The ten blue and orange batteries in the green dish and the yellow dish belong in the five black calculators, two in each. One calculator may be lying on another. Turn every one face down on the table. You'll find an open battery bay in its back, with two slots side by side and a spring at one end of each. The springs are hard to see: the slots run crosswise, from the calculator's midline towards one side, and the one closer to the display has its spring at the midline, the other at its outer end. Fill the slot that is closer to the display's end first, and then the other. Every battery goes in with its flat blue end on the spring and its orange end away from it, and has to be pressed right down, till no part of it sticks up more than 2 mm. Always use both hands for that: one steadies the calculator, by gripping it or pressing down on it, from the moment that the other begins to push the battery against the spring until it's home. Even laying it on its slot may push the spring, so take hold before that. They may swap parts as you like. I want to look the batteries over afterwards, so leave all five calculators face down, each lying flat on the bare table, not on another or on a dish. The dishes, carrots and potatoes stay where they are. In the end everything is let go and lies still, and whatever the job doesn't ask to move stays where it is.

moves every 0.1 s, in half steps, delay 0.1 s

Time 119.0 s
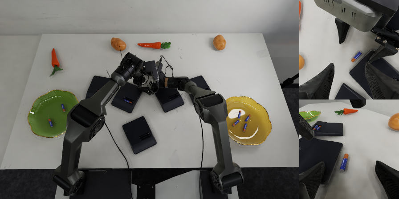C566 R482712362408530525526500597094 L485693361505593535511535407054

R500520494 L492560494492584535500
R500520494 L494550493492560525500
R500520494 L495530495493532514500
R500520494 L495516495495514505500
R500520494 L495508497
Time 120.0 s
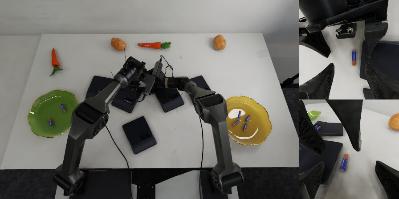C566 R482712362408530525526500597094 L483703358502596529457527414054

R500520494 L499502496
R500520494
R500520494
R500520494
R500520494 L493486496501492496500
R500520494 L484472492502484491500
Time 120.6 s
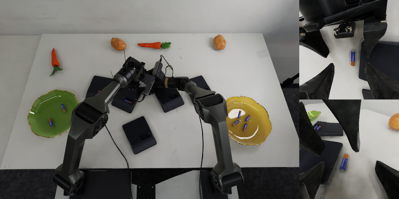C566 R482712362408530525526500597094 L483704358502596528457526414054

R500520494 L464440480507464480500
R500520494 L448412474511448470500
R500520494 L432392457515430459500
R500520494 L420384446515420453500
R500520494 L414392429515414447500
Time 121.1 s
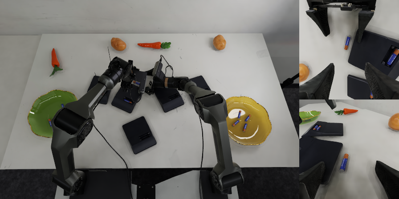C566 R482712362408530525526500597094 L473690352507594533488534407054

R500520494 L414402419515412443500
R500520494 L414420404514412441500
R500520494 L414434396513410437500
R500520494 L416456387515410435500
R500520494 L417470383516410432500
